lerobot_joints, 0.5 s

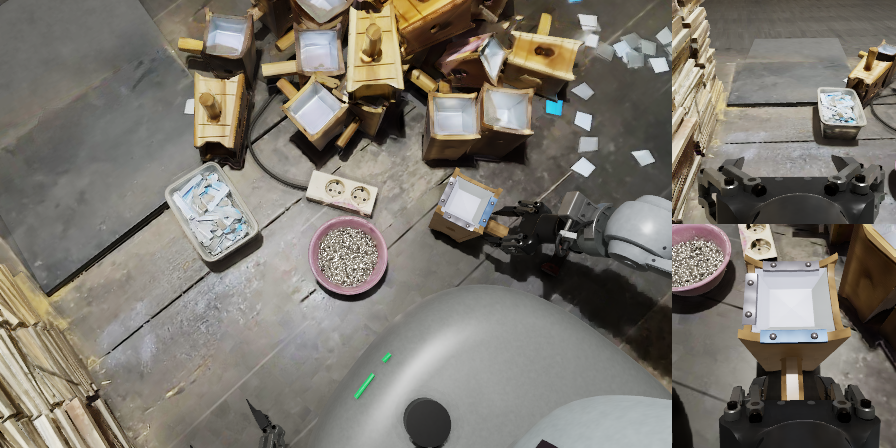R joints -110 58 35 101 19 -21 -10, 190 -349 77, 49 13 -86, 26 -97 0, 52. L joints 111 -69 -26 -124 -14 15 -7, 305 203 252, 81 -12 -58, -15 -99 1, 97. Camera 262 9 1012, 15 -17 -97, -74 -68 0
{"right_j1.pos": -109.6, "right_j2.pos": 58.2, "right_j3.pos": 34.9, "right_j4.pos": 101.3, "right_j5.pos": 18.8, "right_j6.pos": -21.0, "right_j7.pos": -10.3, "right_grip.pos": 54, "left_j1.pos": 111.0, "left_j2.pos": -69.3, "left_j3.pos": -26.0, "left_j4.pos": -123.6, "left_j5.pos": -14.5, "left_j6.pos": 15.1, "left_j7.pos": -7.4, "left_grip.pos": 100}

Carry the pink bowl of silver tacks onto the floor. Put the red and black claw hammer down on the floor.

{"right_j1.pos": -115.8, "right_j2.pos": 57.5, "right_j3.pos": 38.7, "right_j4.pos": 107.1, "right_j5.pos": 20.0, "right_j6.pos": -22.0, "right_j7.pos": -10.2, "right_grip.pos": 57, "left_j1.pos": 111.0, "left_j2.pos": -69.3, "left_j3.pos": -26.0, "left_j4.pos": -123.6, "left_j5.pos": -14.5, "left_j6.pos": 15.1, "left_j7.pos": -7.4, "left_grip.pos": 100}
